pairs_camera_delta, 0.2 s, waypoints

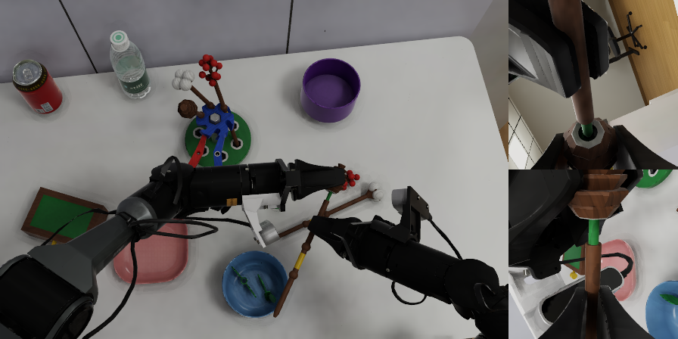R 92 79 797, -75 -28 60, 50 35 79, 7. L 113 13 809, 99 -7 9, -9 6 99, 28. Camera 1018, 0 -35 -94

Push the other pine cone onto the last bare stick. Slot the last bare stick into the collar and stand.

R: position x=+0 y=+0 z=+0 rotation rx=+0.1 ry=+0.0 rz=-0.1 grip=-7 | L: position x=+1 y=+3 z=+0 rotation rx=-0.1 ry=+0.4 rz=+0.0 grip=-28
